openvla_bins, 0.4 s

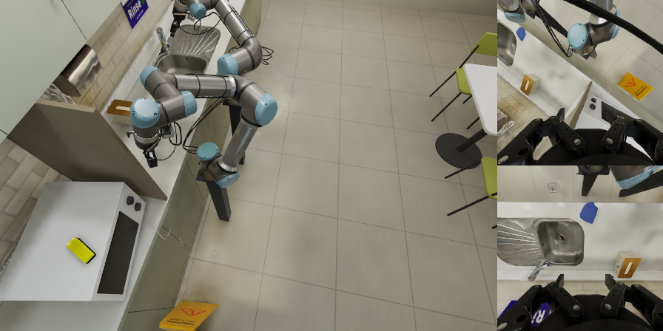R -446 -807 1455, -46 34 82, -19 86 -47, 88. L -387 -44 925, -34 34 88, 39 90 -20, 88. Camera 1293, 0 -49 -87

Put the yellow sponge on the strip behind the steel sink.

128 128 128 128 128 128 255 136 138 121 130 124 116 255
